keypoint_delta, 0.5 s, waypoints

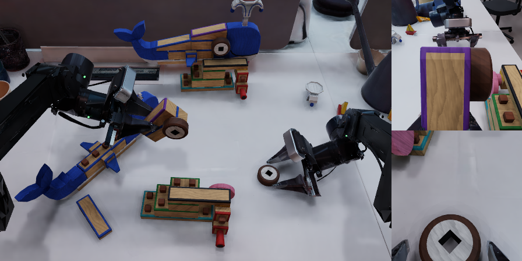R 199 685 442, -86 50 -5, -5 0 100, 65. L -80 525 466, 96 29 -3, -5 4 -100, 31. Camera 707, 1 77 64, 100 -1 0

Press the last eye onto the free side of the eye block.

R494504502499501526501499474 L499500500501501512500502486
